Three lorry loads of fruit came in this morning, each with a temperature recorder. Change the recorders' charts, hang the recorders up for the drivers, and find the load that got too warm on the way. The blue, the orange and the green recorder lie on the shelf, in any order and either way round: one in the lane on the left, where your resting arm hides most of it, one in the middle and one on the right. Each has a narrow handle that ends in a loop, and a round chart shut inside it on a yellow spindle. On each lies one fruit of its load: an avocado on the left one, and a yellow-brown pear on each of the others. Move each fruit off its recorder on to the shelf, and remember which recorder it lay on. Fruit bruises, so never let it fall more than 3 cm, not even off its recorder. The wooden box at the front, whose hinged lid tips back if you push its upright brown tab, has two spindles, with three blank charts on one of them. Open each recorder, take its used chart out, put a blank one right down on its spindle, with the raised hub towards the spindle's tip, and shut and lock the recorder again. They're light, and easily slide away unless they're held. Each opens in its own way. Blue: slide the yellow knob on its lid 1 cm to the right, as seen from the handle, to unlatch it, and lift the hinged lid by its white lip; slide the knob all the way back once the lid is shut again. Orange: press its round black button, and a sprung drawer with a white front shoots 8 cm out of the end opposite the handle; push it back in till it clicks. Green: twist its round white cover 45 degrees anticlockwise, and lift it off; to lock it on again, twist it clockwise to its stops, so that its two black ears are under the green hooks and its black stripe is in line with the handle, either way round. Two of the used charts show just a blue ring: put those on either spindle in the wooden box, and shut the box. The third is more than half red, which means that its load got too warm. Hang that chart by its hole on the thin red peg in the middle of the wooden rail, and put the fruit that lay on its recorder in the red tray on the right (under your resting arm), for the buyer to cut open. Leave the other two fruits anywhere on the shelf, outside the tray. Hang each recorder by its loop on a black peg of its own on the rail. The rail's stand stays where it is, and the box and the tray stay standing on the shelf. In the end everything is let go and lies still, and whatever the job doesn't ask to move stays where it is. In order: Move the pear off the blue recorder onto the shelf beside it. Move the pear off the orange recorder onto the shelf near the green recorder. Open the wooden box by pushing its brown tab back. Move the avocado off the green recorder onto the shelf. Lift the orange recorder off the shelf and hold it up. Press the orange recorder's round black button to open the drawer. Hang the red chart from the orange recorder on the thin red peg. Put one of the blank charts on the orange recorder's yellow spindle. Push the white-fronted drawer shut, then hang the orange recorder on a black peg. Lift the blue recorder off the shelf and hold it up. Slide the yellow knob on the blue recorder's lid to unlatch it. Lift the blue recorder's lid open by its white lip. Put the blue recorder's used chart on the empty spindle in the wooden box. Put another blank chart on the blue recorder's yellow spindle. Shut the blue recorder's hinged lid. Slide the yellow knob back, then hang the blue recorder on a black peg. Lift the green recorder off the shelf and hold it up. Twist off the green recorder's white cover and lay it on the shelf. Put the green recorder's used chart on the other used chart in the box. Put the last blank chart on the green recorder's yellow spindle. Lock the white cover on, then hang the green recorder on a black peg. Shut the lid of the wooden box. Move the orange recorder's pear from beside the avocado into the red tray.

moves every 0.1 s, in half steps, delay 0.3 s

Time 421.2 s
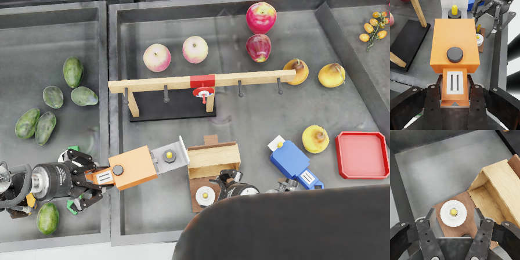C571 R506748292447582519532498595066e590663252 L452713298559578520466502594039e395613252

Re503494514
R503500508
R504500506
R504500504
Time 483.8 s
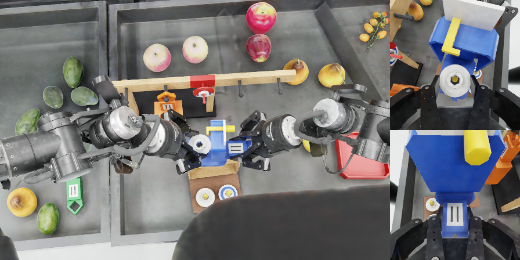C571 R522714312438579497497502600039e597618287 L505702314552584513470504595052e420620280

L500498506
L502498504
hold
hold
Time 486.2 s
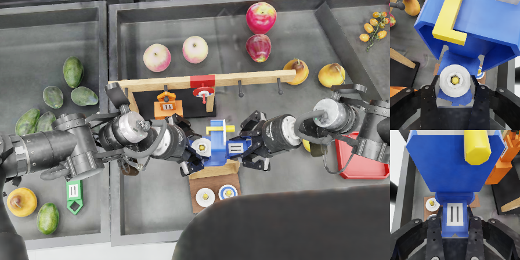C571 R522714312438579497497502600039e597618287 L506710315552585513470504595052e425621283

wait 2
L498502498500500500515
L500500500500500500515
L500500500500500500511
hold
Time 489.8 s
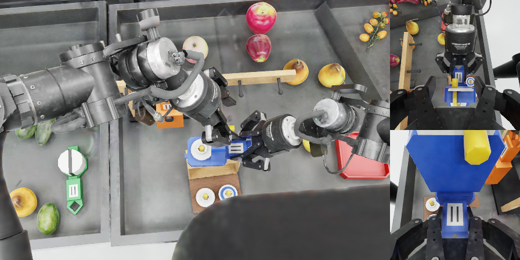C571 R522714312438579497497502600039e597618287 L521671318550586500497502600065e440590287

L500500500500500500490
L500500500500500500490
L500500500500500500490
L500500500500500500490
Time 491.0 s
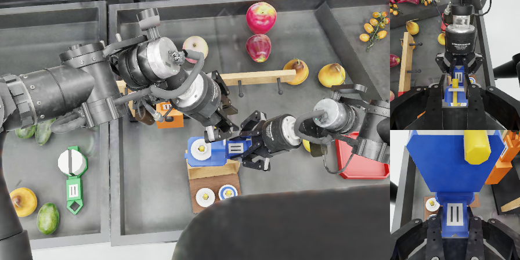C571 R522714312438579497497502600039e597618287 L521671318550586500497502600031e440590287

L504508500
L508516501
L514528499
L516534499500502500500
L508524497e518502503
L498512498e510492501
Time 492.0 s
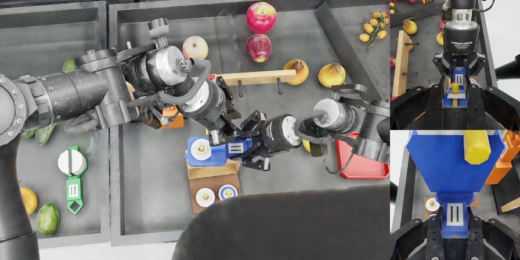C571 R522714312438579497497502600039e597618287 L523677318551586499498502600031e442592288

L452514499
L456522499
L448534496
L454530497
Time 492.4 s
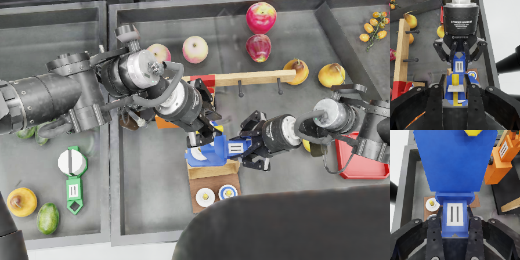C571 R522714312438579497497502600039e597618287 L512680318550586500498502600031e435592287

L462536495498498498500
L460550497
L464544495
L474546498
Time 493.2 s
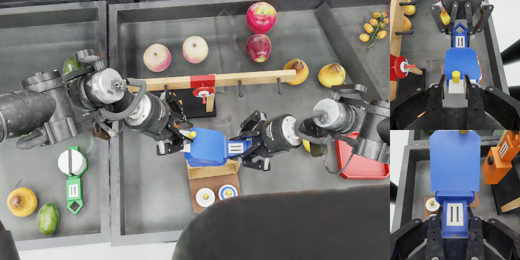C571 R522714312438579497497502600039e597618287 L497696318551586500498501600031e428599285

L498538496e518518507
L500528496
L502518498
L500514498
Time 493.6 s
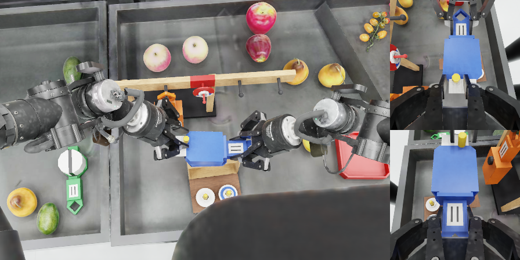C571 R522714312438579497497502600039e597618287 L496703317551586500497502600031e429604286

L500508498
L498506498
L499504492
L499504484
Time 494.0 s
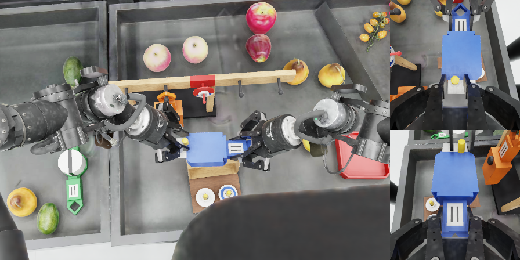C571 R522714312438579497497502600039e597618287 L497705317551586500497502600031e430606287

L500504476
L498504474
L498504478
L500504478e502492500
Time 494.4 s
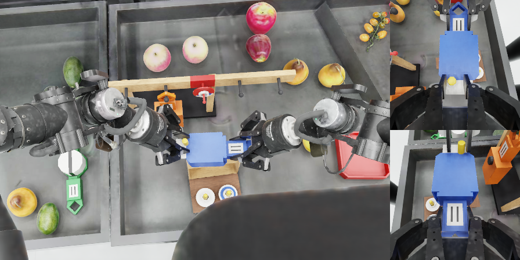C571 R522714312438579497497502600039e597618287 L497706315552586500497502600031e430605287

L499502486e506492502
L501500492
L498488502
L493478508
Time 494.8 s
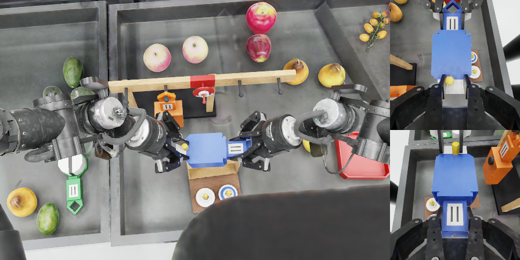C571 R521714312438579496496502600039e597618287 L497706312551586500497502600031e429604286

L477454508
L465436510
L467442510
L473456506
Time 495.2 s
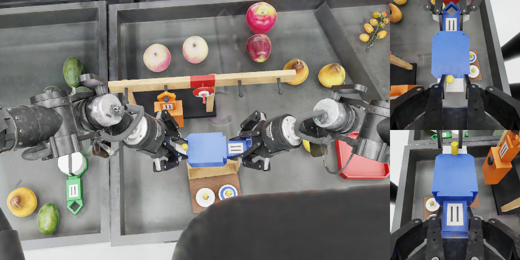C571 R522714312438579497497502600039e597618287 L495702312551586499498503600031e428601285

L486478499
L494492502
hold
hold
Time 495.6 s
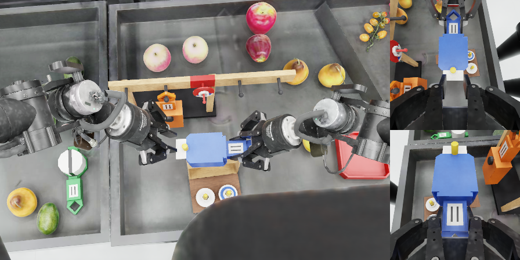C571 R522714312438579497497502600039e597618287 L490693313551586500497502600031e424595282

hold
R504500502504494498490 L498500500500500500533
R510500505508488499490 L498500500500500500533
R517498509516478497490 L500500498500500500522
R523498514520472495490 L500502498500502500506
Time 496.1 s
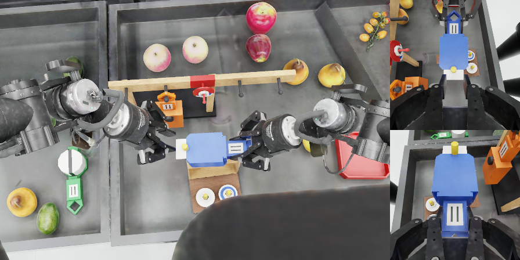C571 R522714312439579497495501600039e597618287 L490693313551586500497502600042e423594282

R529496518523470494490
R531496520525470494490
R531496520524472496490
R530496522524472496490 Le512492505
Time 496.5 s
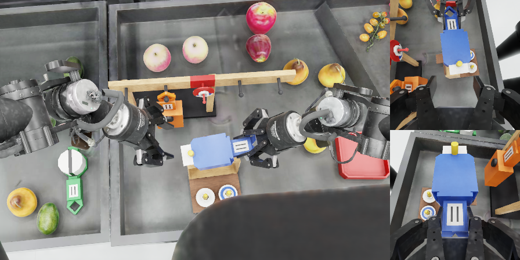C571 R527714314442581496476488596039e597616287 L489693313551586500498502600063e423594282

R530496522525472494490e494474506 L490508497498492500500e504494500
R528494524527474492490e494472506 L482514499498486502500
R524492524529472492490 L463530487496474504500
R523492520527472494490 L447542480494466504500
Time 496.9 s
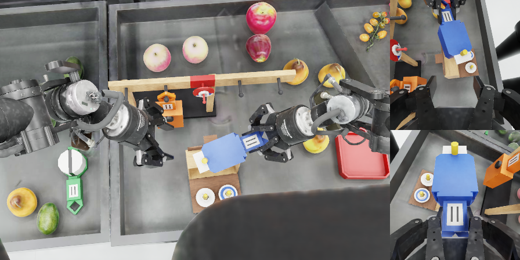C571 R534714318445584498456473586039e597613288 L489693313551586500496502600063e423594282

R517496511514486495490 L463528481494478502500
R515496511514486495490 L463528483494476504500
R523496514523476492490 L453536485496466504500
R527496518527474490490 L442546476494462506500
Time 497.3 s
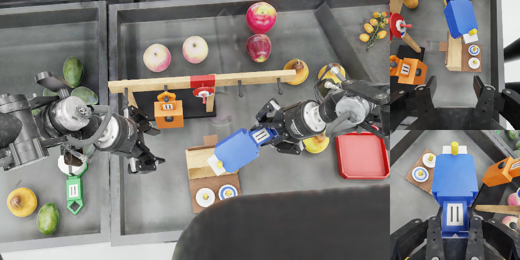C571 R539714322450586504441463572039e597609288 L481700311549587507478504598063e419595280

R523494518527476490490 L442544476494460506500
R521496516527478488490 L443544478494460504500
R521496514527476488490 L444544476496460504500
R519498513527476486490 L444544476496460504500
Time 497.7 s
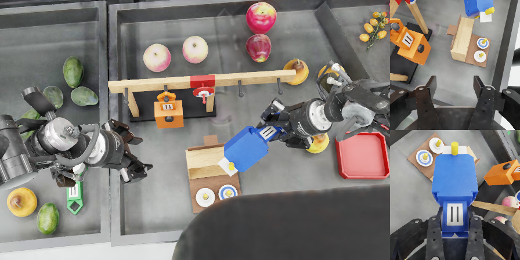C571 R544714325455588511427456553039e598606288 L471707309542589517454505588063e413599276

R519498515527478486490 L444546474496460504500
R513498513525478486490 L442546476496460504500e472536472
R515500513527480484490 L442546474496460504500e474538472
R511500513527480482490 L440546474496460502500
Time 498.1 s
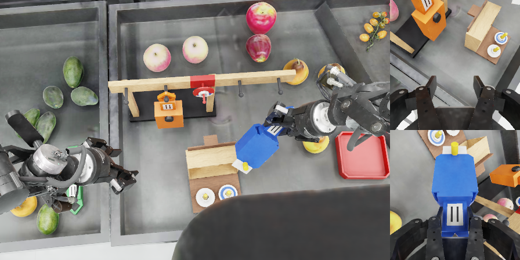C571 R549714328461590521415456530039e598603288 L459715307533590527430504571063e408604272

R507502509525480482490 L442546474496460502500
R502500506515486491490 L461530485498476502500
R504502506515488489490e498504500 L463530483500476500500
R507504515525486484490 L451538486500466500500
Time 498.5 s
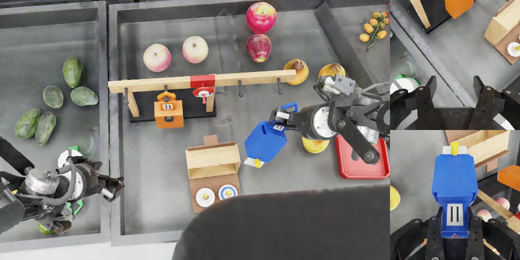C571 R552715331469589534407464509039e597602288 L447724303523591534413504549063e404611268

R502506504515490489490 L459532481498476502500
R502508502515490489490 L463530485500476502500
R505508512523486484490 L453538485500466502500
R502508504515490487490 L461532481498476502500
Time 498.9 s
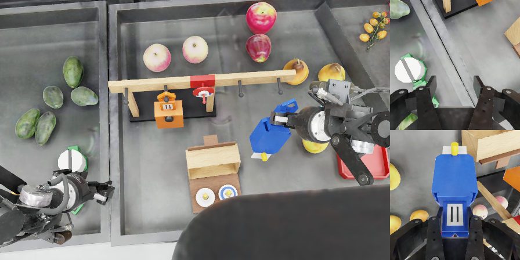C571 R553715334473586542404471498039e595602289 L439730300516592537406503533063e403616265

R498510506515492487490 L463532481498478500500
R501510516523490484490 L455536487502470500500
R497510510517492487490 L461534483500476502500
R495510508513494491490 L469530482498480502500
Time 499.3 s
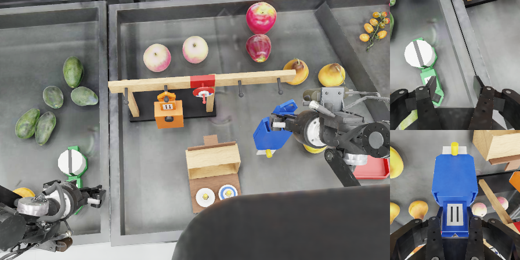C571 R555716337478582553402482488039e592604290 L431736298509591540401503515063e402621263

R499508514515496491490 L471526490500480500500e497524482
R499508510515496491490 L473524488502482500500e497524482
R497508508511496493490 L475520486500484502500
R498506506509496493490e500520498 L483518489500488502500
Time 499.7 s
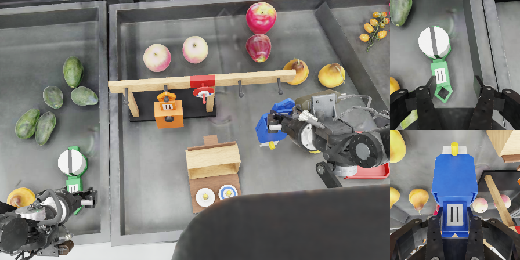C571 R555717340482577562402492483039e587607291 L424742296502591541400502499063e402625260

R500504506506498494490e508516497 L490510497500492500500
R502504504504500498490 L490510493500494500500
R504504506506500496490 L488508495500494500500
R499502508506500496490 L488510493500492500500
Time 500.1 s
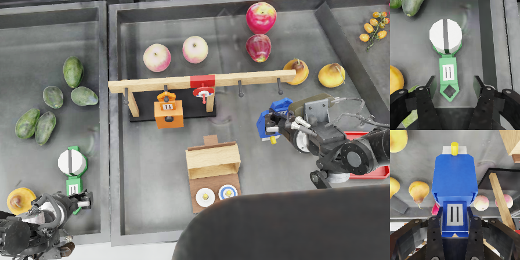C571 R554718342484573566402497480039e585611291 L420745294498591541400502490063e402629258

R498504504504498496490 L488510497500492500500
R500502506506498496490e506514496 L490510495500492500500
Re510512497 L494506498
R504504500
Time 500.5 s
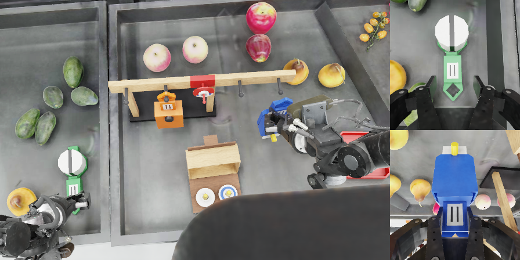C571 R554718343486571569402500480039e585613291 L418747294496591541401502486063e402630257

hold
hold
hold
R500498506
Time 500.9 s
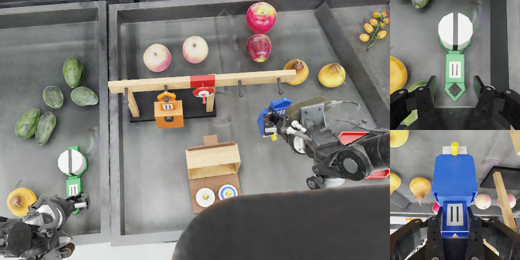C571 R555719343486570570402501479039e586614291 L417748293495591541401502484063e403631257

R499498510
R499498518
R496500522
R494500524 L500510506
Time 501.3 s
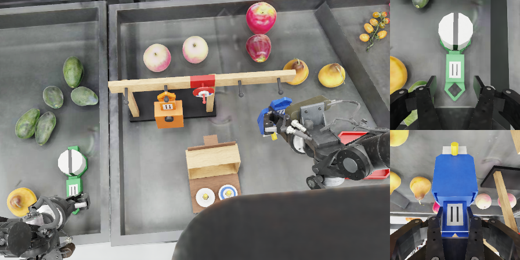C571 R555719344486570570402502479039e586614291 L417748293495591541401502484063e403631257

R491500519 L499520512500502500500
R491500517e506510498 L501532514
R493500516e508510497 L501534514
R503502512 L501530512500502500500
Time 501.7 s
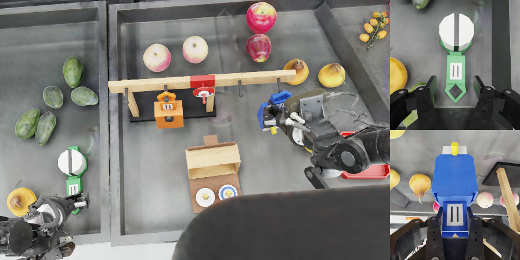C571 R554718349487570570402502480039e586615291 L417750295495591541401502484063e404633258

R503502508 L502522506
R498502506 L502518504
R498504506 L502516504
R496506506 L502516504
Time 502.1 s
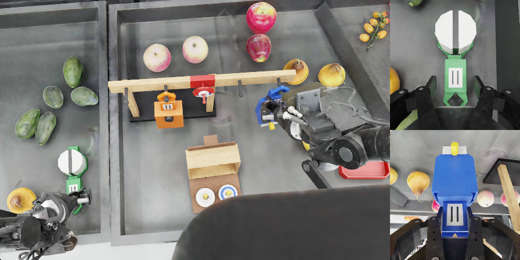C571 R554718352487570570402502479039e586616291 L416755298495591542401501485063e407637259

R496506506 L502516504
R496504502 L502512502
R498506502 L502510502
R498508502 L502512502
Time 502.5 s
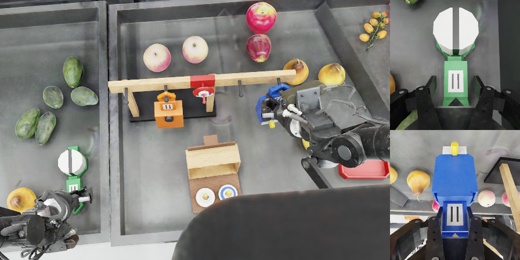C571 R554719353487570570402502479039e586617290 L416758299495591542401501485063e409640259

R498506502 L502508500
R496502500 L502504498
hold
hold
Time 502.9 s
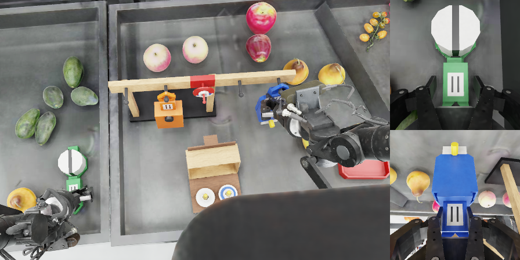C571 R554720353487570570402502479039e586618290 L416760300495591542401501485063e410641259

R496500498
hold
hold
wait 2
L500500500500500500460
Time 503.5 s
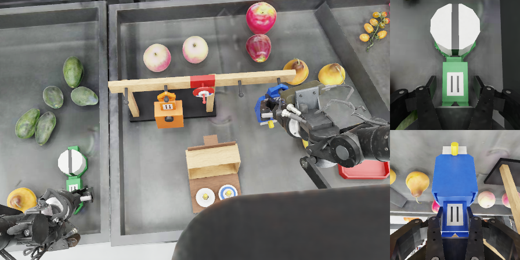C571 R553720353486570570402502479039e585618290 L416760299495591541401502485063e410642259

L500500500500500500460
L500500500500500500460
L500500500500500500462
L500500500500500500462
L500500500500500500462
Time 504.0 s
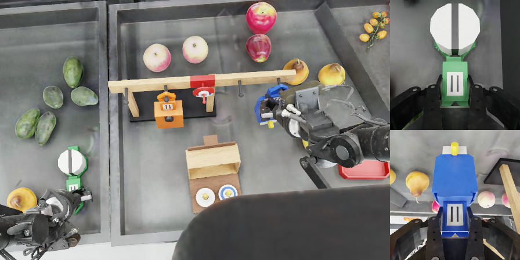C571 R553720353486570570402501479039e585618290 L416760299495591541401502485039e410642259

hold
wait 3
R500500502500500498528
R500500502500500498528
R502500500500500500524
